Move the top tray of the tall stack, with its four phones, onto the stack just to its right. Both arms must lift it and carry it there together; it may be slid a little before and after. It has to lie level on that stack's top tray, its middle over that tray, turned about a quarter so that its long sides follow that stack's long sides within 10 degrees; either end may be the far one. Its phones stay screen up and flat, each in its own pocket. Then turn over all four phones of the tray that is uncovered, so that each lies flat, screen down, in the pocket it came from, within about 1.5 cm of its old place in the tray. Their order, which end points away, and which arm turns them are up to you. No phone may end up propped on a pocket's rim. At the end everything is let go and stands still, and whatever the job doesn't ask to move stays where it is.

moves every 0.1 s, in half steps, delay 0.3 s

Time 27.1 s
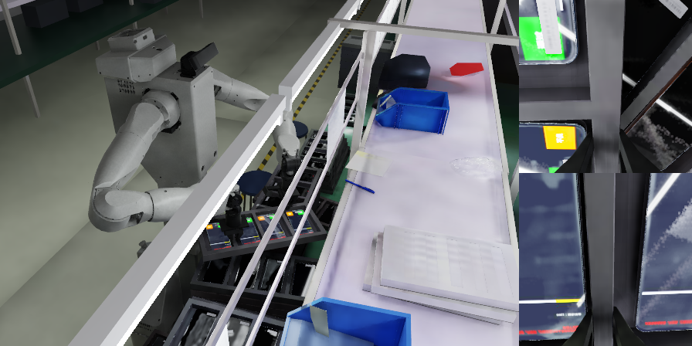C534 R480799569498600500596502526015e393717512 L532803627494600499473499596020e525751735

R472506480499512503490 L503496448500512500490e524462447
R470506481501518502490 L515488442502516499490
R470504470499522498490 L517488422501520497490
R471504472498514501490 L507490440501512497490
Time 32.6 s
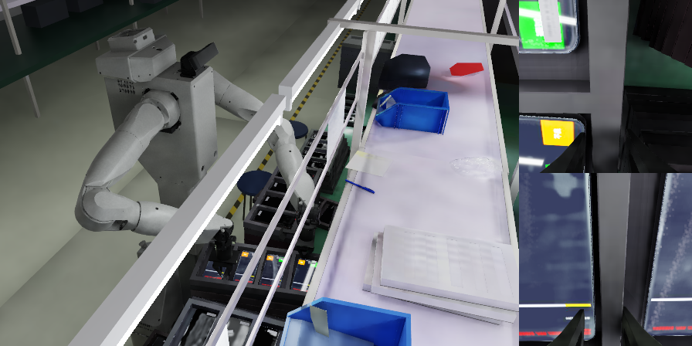C534 R474820549499600500598501482029e383717513 L548820576496600501516500599032e523745679

R536434525508502497500 L505420515
R554454534511504494500 L509422526
R549472538511504496500 L508442529497500499500
R553482547513502495500 L501466544497504499512
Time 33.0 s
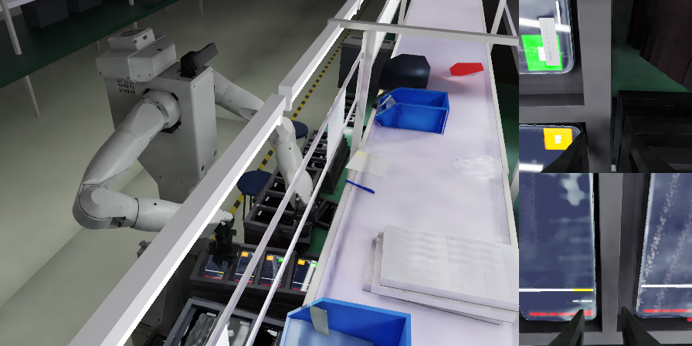C534 R475812551498600501598502482029e383716513 L544815579495600503518498598032e524744682

R557488548515504495500 L492480556497506497512e530476566
R564488550515504495500 L489484565497506497507e531476576
R547490537511502496500 L502484548
R547492537511502496506 L505476543497502497511
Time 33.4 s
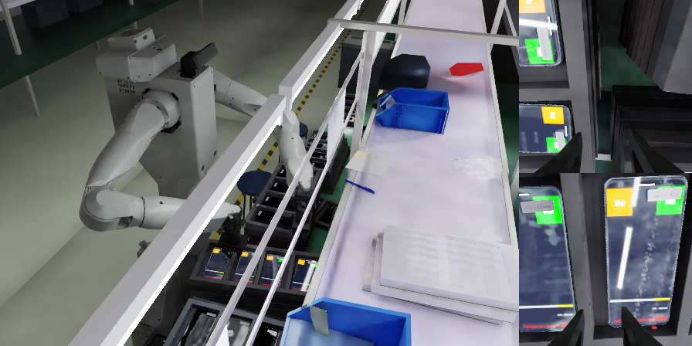C534 R484807558501599510598501479029e388718512 L543806586496600502520499598040e529740691

R553490543515506495506 L495480553497504497511
R563490546514506493500e539540509 L483482561497506497506
R546492539511502496500e531536510 L498488549
R535504545513502500500 L502490552499502496510
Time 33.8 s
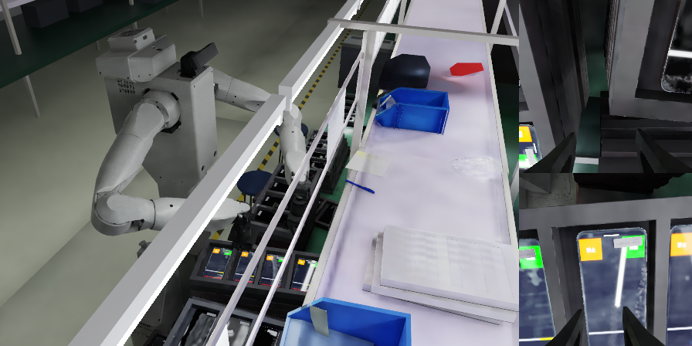C534 R493806566504598520597501476033e396723513 L539806597496600502523499597050e533738703

R539506550517504500500 L493488558497506497510
R558494550518506496500 L480488564497508497506
R546490539511502494500 L495492551
R544492540511502496505 L496492550499502498510
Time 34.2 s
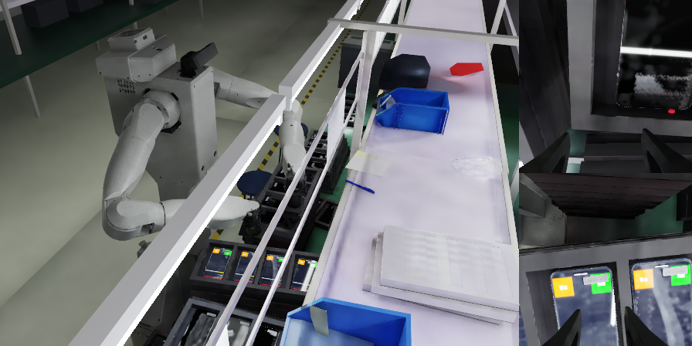C534 R504804574508596528596500472034e402729515 L537804608498600502527499596059e534738715

R551490543513504495505 L490490556497504497510
R563490546513506495500 L482490564497508497506
R544494542511502496500 L493494551
R543496544508500497500 L495494551
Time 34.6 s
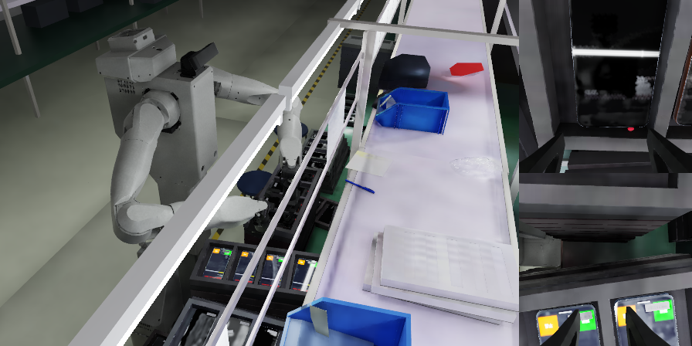C534 R513803582511592537595501470037e409734517 L533804619499600502530499595068e534737726

R549496542 L488492555
R563492546504502499500 L478492563497502499500
R549486544 L493498551
R548486540 L494498549e481506553
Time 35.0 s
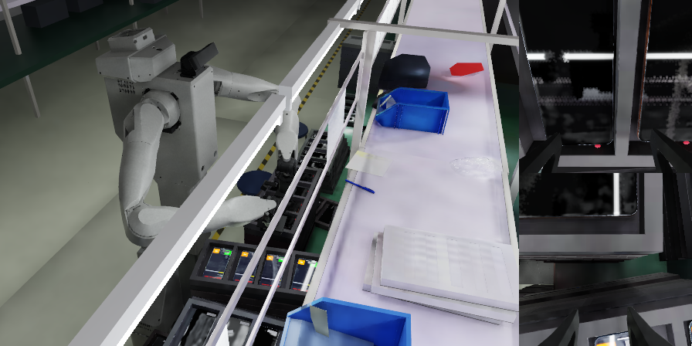C534 R522803590514590542594501467038e417739520 L530804631500600501533499594071e533736738

R548490534 L491494546e479508554
R549492531 L480496545
R540490535 L491498541
R529494528 L500496530
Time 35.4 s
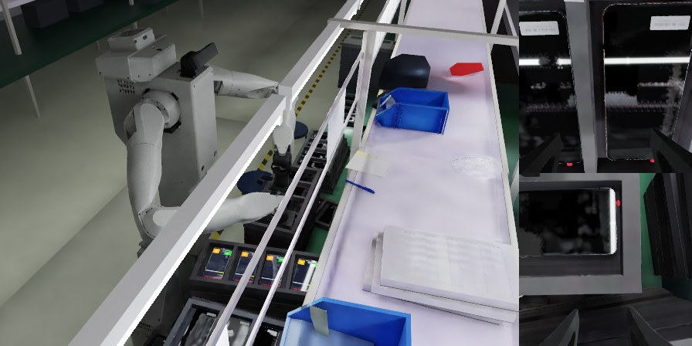C534 R531802598514589544594501467038e427744524 L526804642500600501533499594071e530736748

R524498519 L501496521
R520500514 L501498515
R515500514 L502500512
R515500512 L503500509
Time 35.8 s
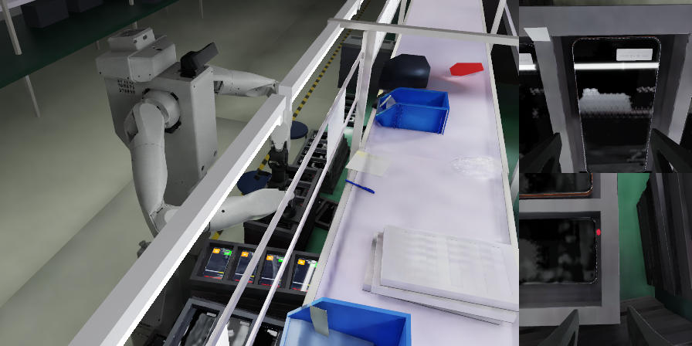C534 R538801604515588544594501467038e434746528 L523805649500600502533499594071e527736756

R513500512 L503500509e488508515
R512498511 L504498505e489510512
R506502504 L503502501
R501504502 L509502497
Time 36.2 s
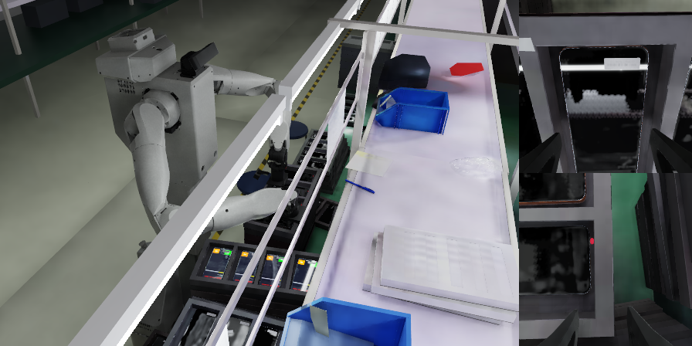C534 R540802606514588544594501467038e437747530 L523806652500600502533499594071e526736759

L511498494
L508494493
L506492492
L506492494
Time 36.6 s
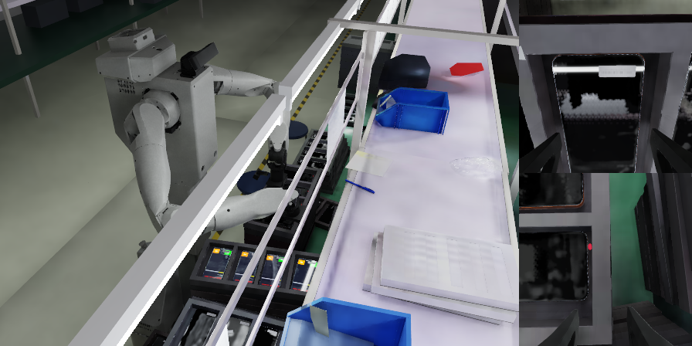C534 R541803607515588544594501467038e438748531 L522808654500600502533498594071e524738760

L506492494
L506492494
L506492494
L505494496
L504498499
hold
R480500505
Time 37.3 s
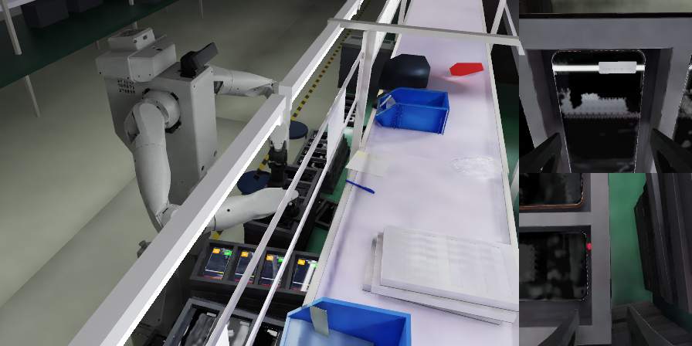C534 R541803607515589544594501467038e437748531 L523807653500600501533499594071e524738760

R463498509
R439496513
R427498509
R425496510
R428494513
R427496515
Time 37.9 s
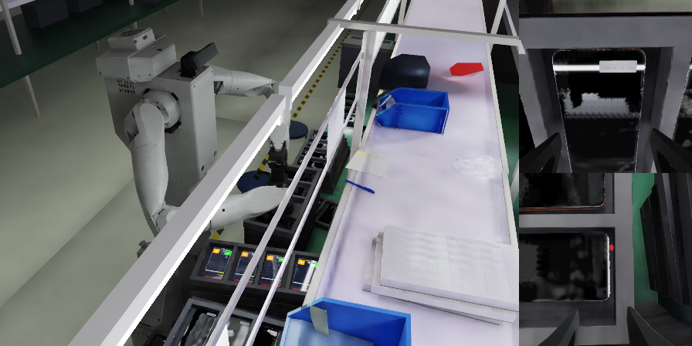C534 R534802609515589544595500468038e433748529 L523807653500600501533499594071e524738760

R424496518
R451498511
R454502514
R448502520
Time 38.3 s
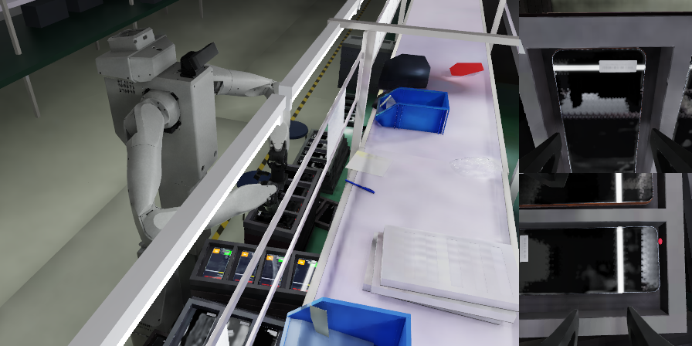C534 R520801613515589544595500467038e424747525 L523807653500600501533499594071e524738760

R432496535
R450502520
R457506517
R459504517
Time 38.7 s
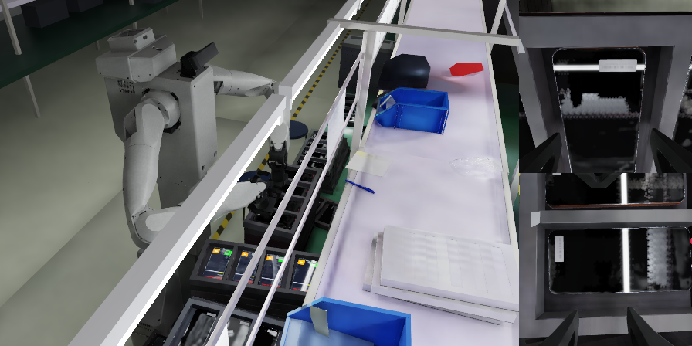C534 R510800617516589544594499467038e417747524 L523807653500600501533499594071e524738760

R455500522e483490493
R460504518e487490492
R472502510
R492494503
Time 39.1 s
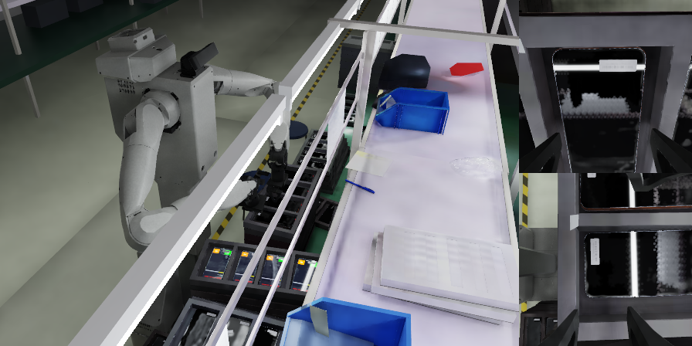C534 R501801621516588544594500467038e413747523 L523807653500600501533499594071e524738760

R489502504
R489504506
R485508505
R487508505e500490494
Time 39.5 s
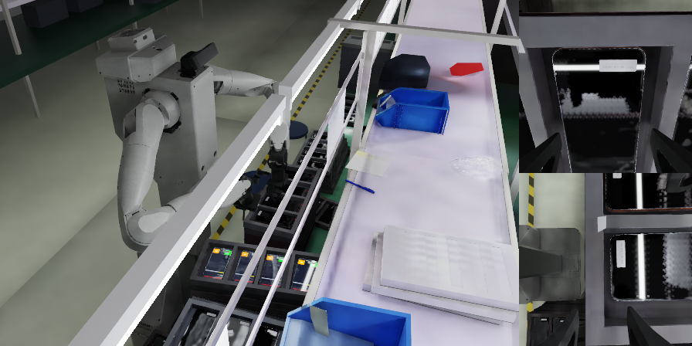C534 R496802623515589544595501467038e411747523 L523807653500600501533499594071e524738760

R489506504e502488493
R497502499
R513498495
R509502497
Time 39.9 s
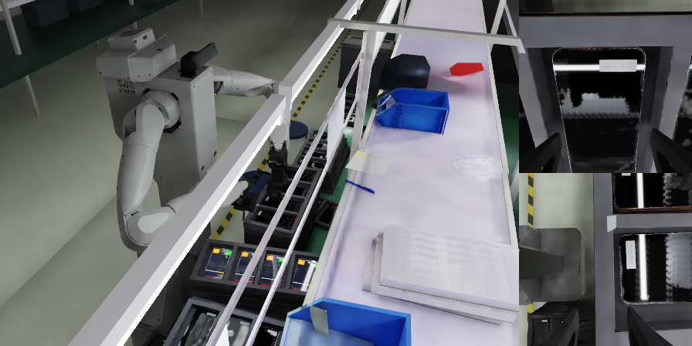C534 R492804625514589544594502467038e410747523 L523807653500600501533499594071e524738760

R506502498
hold
hold
hold
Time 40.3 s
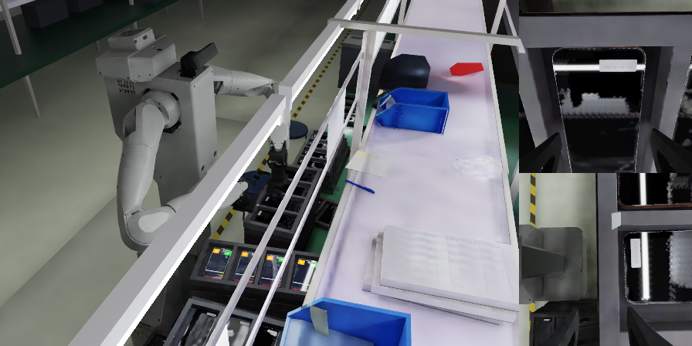C534 R493805624514589544594501467038e410746523 L523807653500600501533499594071e524738760

R512514517 L516504492
R522528533500498500500 L533510484
R519532542 L544512480
R510528541 L543510477498498501500
R504522524502500499496 L524518483498498501509
R501522508 L506524492500498500509
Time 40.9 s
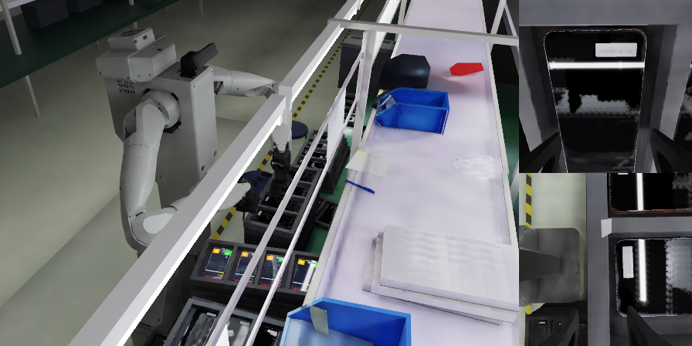C534 R496808627515589544594500467038e413749524 L528809652500600501533499595071e525738759

R494518502499500503493e509492497 L495522498501500502511
R496510501e513486495 L491518499501500502508
R504496499500500500483 L492520501503500501505e490520497
R510492499502500499485 L494524500e489522498
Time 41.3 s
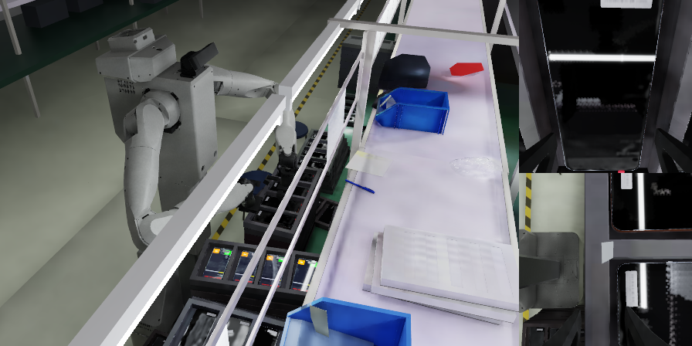C534 R497812632515588544595500468034e416753527 L534811649501600500531500595080e526739756

R501506502 L490526501
R501516502500500500504 L492520501
R502520499 L494512500
R503524497e509494497 L494508500
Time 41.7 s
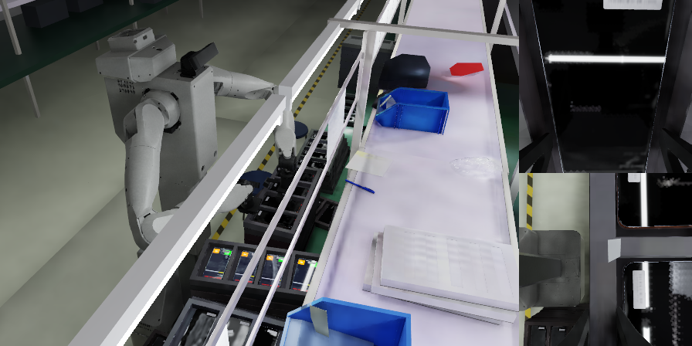C534 R497813632514589544595501468020e418751527 L533814649501600501531499595085e525741755

R501516497e511488494 L494506500
R501502497 L494506500
R509500495500500500518 L494504500
R510500492500500500518 L496502501
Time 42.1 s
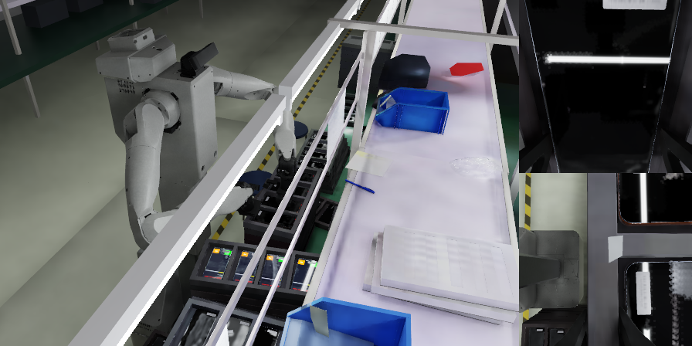C534 R497816632515589544595500468023e418751527 L533815649501600501531499595085e524742755

R511500483499502498511
R508500476
R506498475e499476485
R508498476e504476486
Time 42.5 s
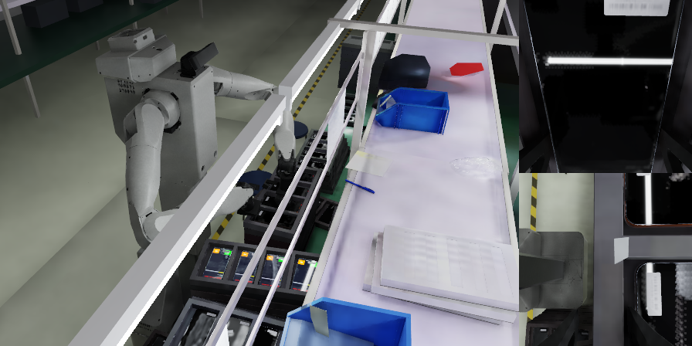C534 R496816632512588546595503469039e419750526 L533816649500600501531499595085e524742755

R512494474
R508496476
R508496474
R508496474
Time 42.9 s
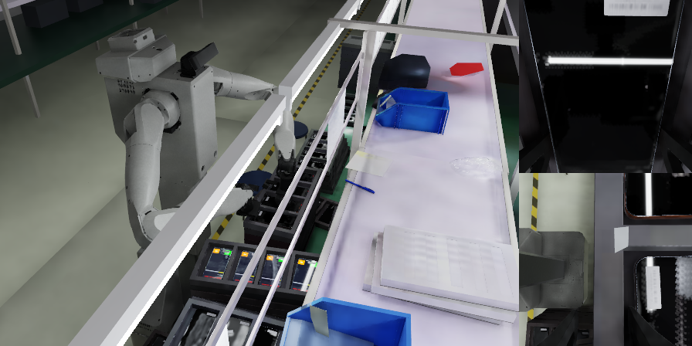C534 R495816631512588546595503469039e419747524 L533816649500600501531499595085e524742755

R508498480
R510500486e504488494
R511500490e507490495
R513496489
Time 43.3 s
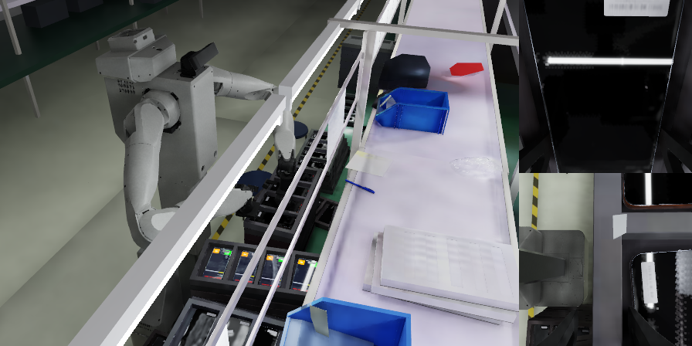C534 R495815628512588546595503469039e417746523 L533816649500600501531499595085e524742755

R511500490
R511500490
R509500490
R510500492
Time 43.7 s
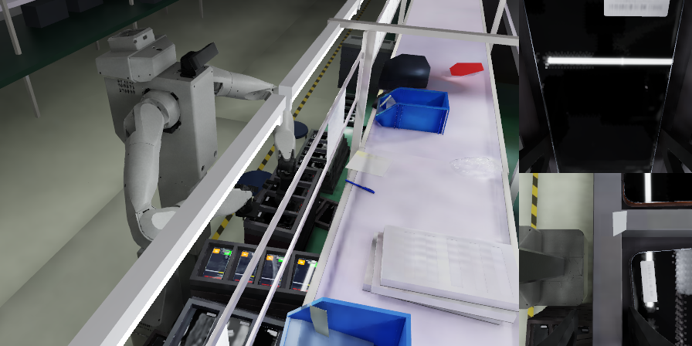C534 R495815628512588546595503469039e418744523 L533816649500600501531499595085e524742755

R510500492
R508500493
R505500496
R503500497
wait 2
R502500499500500500491 L500500500500500500478
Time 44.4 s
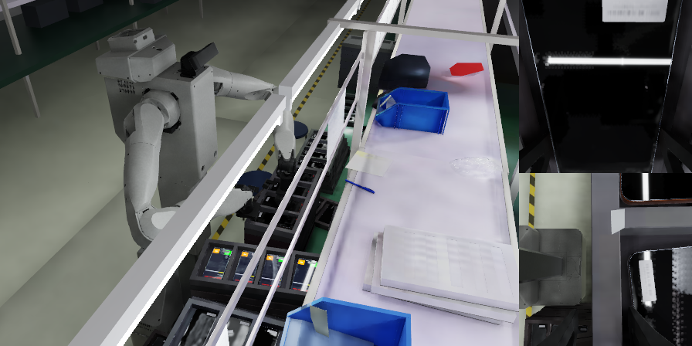C534 R495815627513588545595502468039e418744523 L533816649500600501531499595085e524742755

R502500499500500500491 L500500500500500500478
R498500501500500500495 L500500500500500500487
R493500505 L500500500500500500487
R495500504 L500500500500500500487
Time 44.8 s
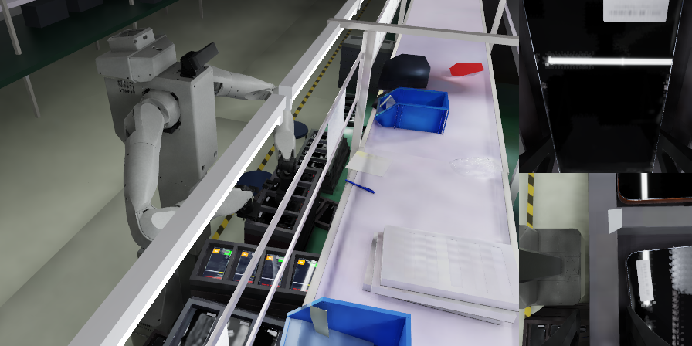C534 R496815627514588545595501468032e418744523 L533816649500600501531499595077e524742755

R495500504
R493500505 L502498499
R491500505 L504494499
R487496507 L506486498
R484492508 L506478498
R486476507 L506472500
R484460510e509476490 L505466496
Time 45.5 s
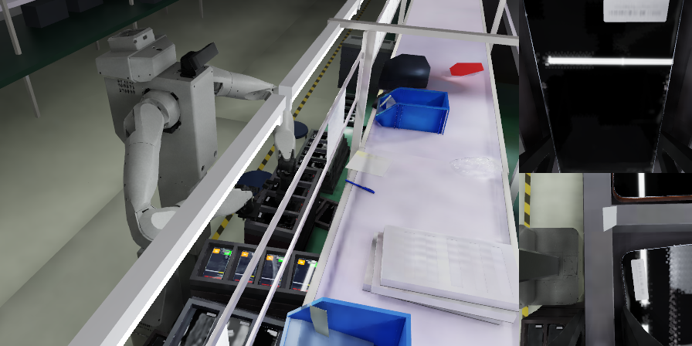C534 R496815626515588544595500467029e418744522 L533816649500600501531499595078e524742755

R489448510504494501500e508470487 L507458495
R500440506504492494500 L508454497496500499490
R506456506504488482507 L506456494488500502490
R503474509508482476507 L506458494480500505490
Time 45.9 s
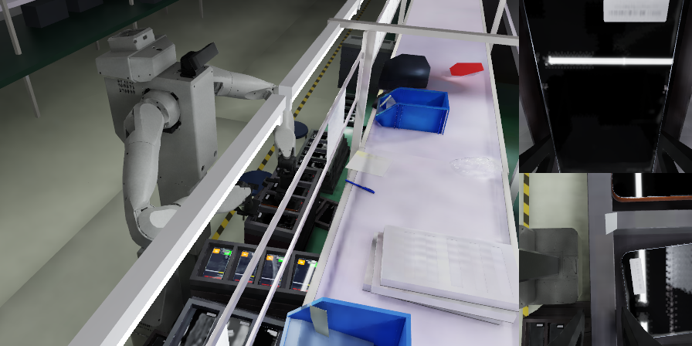C534 R496810626516588544594499467029e417741521 L532813649500600502532498595078e525741755

R501484510510480473509 L504466492473500507490
R502486506509480471506 L502472493467500509490
R502488506509480471508 L501478496466498512490
R501488508509480471506 L498484501468500511490
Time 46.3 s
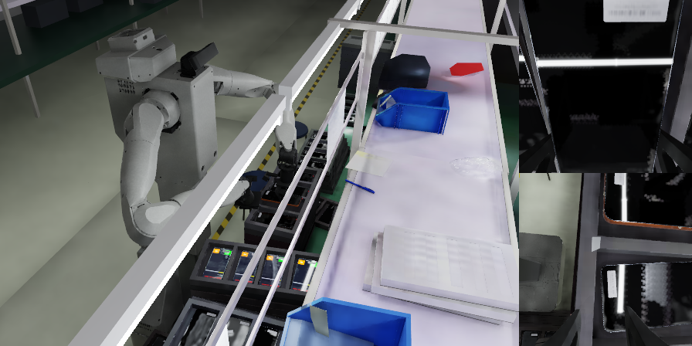C534 R500801626527583548596483476036e416737519 L532805647497600491532509594078e524738759

R501488510509480471508 L497482499468500511490
R501490508509480471506 L498480494468500511490
R503492508507480472509 L498478494468500511490
R504494505507482472506 L498480494468500511490
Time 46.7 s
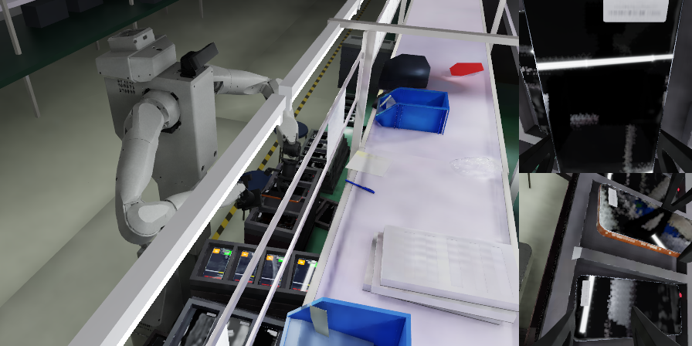C534 R504797627540572557591460487045e411734517 L531801645488594467530535589078e520737769

R503492508509480471508e480510503 L498480494466498512490
R501494508508480474506e482512504 L500482494466498512490
R500498506508482474509 L499482496468500511490
R501498508508480474506 L498482494468500511490
